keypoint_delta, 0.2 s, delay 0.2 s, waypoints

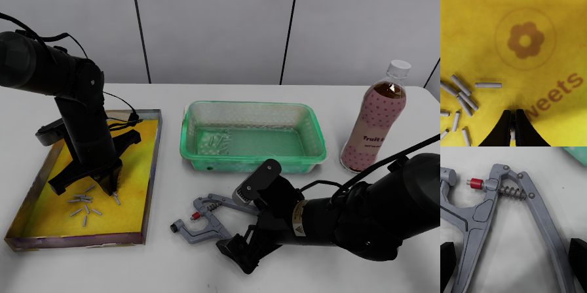R 43 430 271, -54 72 43, 63 1 78, 98. L -199 426 347, -1 100 -2, 61 2 79, 2. Camera 445, 1 68 73, 100 -1 0

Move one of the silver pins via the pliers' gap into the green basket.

R501501500496499496502499503 L507472498498499497500500507
